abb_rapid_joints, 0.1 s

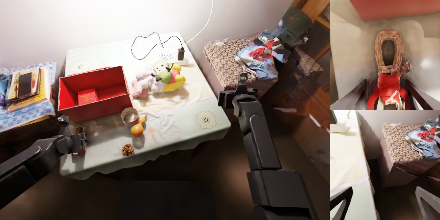R joints -6 9 0 -87 0 0 35, 609 -272 110, 84 -9 -53, -1 -99 16, 99. L joints -6 -51 -33 96 59 32 -35, 407 387 15, 40 6 -91, 14 -99 0, 58. Torso joints 34. Base. Camera 217 24 621, 50 0 -86, 1 -100 1
T_ROB_R: MoveAbsJ [-5.8,8.7,0.2,-86.6,0.5,0.2,34.9], vmax, fine, tool0;
T_ROB_R: g_MoveTo 99.3;
T_ROB_L: MoveAbsJ [-6.5,-50.7,-33.0,96.1,58.7,32.2,-34.5], vmax, fine, tool0;
T_ROB_L: g_MoveTo 57.8;
Set_torso [34.4];
Set_base [0.0,0.0,0.0];

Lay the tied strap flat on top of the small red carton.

T_ROB_L: MoveAbsJ [-6.1,-50.7,-33.0,96.1,58.7,32.2,-34.5], vmax, fine, tool0;
T_ROB_L: g_MoveTo 58.5;
